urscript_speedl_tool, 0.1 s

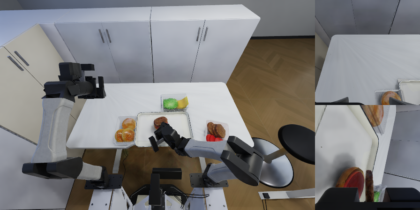R 22 708 412, -48 44 76, -24 -90 37, 8. L -322 478 451, 0 65 76, 100 0 0, 74. Camera 788, -2 78 62, 100 2 0

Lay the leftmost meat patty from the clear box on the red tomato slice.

speedl(in_tool([0.000, 0.000, 0.000, 0.00, 0.00, 0.00]), a=5) # right
rq_move(255) # right
speedl(in_tool([0.000, 0.000, 0.000, 0.00, 0.00, 0.00]), a=5) # left
rq_move(0) # left
